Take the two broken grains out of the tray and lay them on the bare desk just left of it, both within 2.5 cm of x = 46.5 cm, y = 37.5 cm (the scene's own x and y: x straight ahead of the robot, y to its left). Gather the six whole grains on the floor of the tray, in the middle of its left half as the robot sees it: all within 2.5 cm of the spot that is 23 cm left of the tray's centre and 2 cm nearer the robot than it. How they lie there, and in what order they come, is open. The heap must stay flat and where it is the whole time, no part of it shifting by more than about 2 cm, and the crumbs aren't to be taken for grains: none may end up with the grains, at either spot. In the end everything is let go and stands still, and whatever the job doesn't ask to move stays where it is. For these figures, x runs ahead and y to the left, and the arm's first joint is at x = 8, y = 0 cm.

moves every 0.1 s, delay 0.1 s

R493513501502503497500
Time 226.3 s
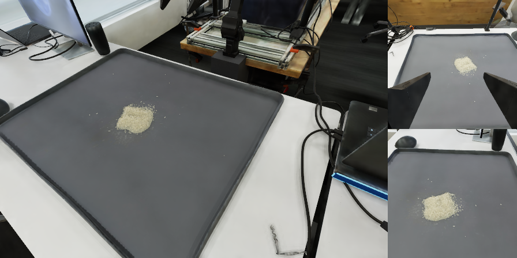C549 R485543392455563437419500558086

R477548505509512489500
R462590515516522480500
R458618532520529474500
R469621547521531474500
R484601550518528478500
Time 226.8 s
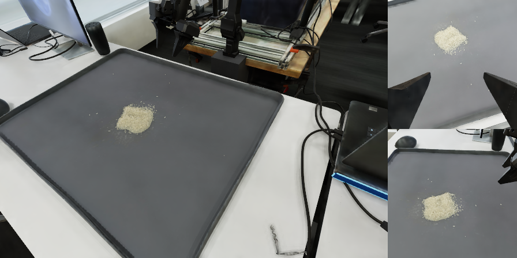C549 R472580401462587467441504580086

R495565538512519486500
R499526516505508494500
R500505503
hold
hold
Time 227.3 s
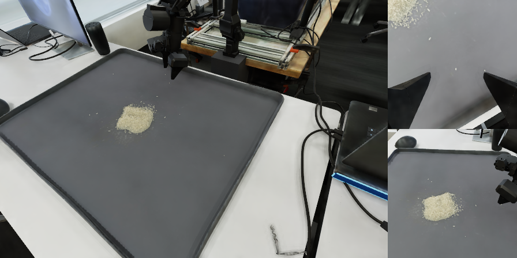C549 R470602413473596488461500592086

hold
R498505499500500500460
R497511499500500500460
R497514499501500500460
R497515499501500500464
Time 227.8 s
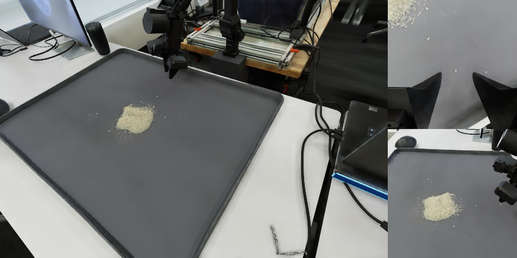C549 R469605412473596488461500592039

R498510499500500500485
R498510500500500500494
R498510499500500500507
R498510499
R499508499
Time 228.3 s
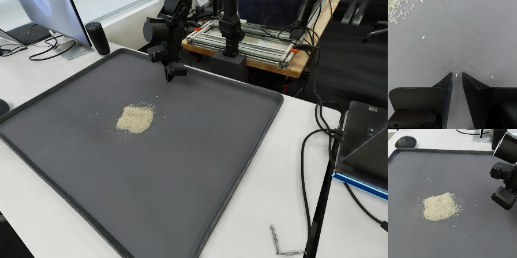C549 R468611412473596489461500592014

R500507500
R500507500
R500506500
R501505500500500499486
R500503500500500500486
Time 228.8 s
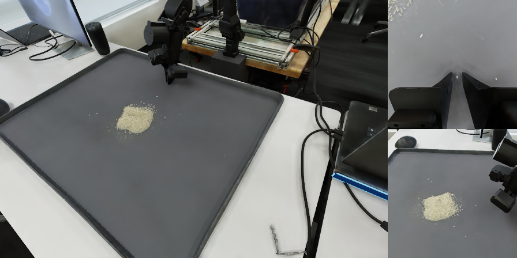C549 R468613412473596489461500592008

R501503500
R503502501
hold
hold
R503496501
R507492503
